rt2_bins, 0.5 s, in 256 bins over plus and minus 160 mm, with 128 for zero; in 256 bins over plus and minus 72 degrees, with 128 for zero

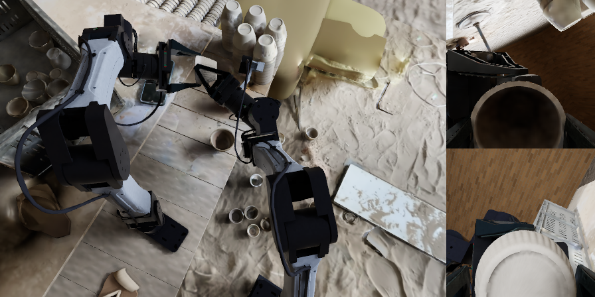R 354 260 213, 9 97 24, 39 19 -90, 79. L 348 279 215, 60 -74 -31, 78 45 43, 68. Camera 48 13 785, 28 17 -94, 53 -85 0

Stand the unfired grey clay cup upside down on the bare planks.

0 128 128 128 128 128 128 82 128 128 128 128 128 128 88
